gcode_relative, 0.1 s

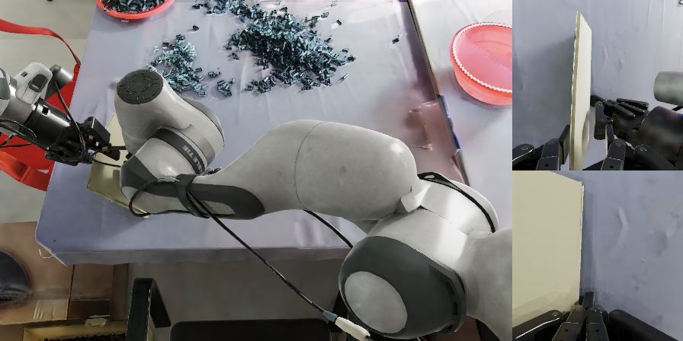R 552 219 14, 14 9 -99, 9 -99 -8, 0. L 542 302 113, 5 -62 -79, 6 -78 62, 40. Camera 19 13 871, 55 0 -83, 2 -100 2

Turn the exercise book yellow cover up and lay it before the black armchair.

T2 G91 G1 X0.0 Y0.0 Z0.0 A0.0 B0.0 C0.0 S39.6
